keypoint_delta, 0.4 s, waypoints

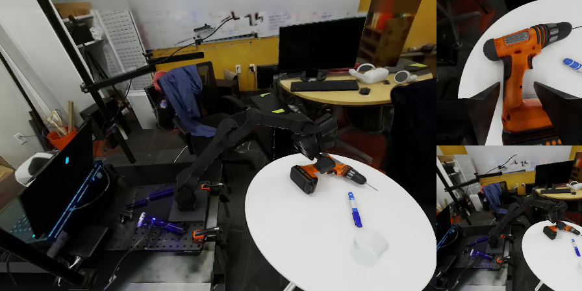R 307 635 599, 37 93 9, 25 0 -97, 58. Camera 706, -10 62 78, 99 16 0

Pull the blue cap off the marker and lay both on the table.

R518496329523483514567460546
